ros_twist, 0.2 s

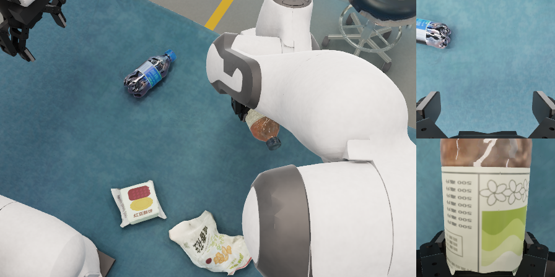R 477 32 103, -17 0 -99, 72 -68 -12, 55. L 338 433 289, -1 -13 -99, -100 9 0, 85. Camera 30 -77 1008, 35 18 -92, 46 -89 0

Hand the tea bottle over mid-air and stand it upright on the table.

right_twist: {linear: {x: -0.062, y: 0.077, z: 0.019}, angular: {x: -0.07, y: 0.59, z: -0.43}}
right_gripper: {position: 0.015}
left_twist: {linear: {x: 0.000, y: 0.000, z: 0.000}, angular: {x: 0.00, y: 0.00, z: 0.00}}
left_gripper: {position: 0.085}
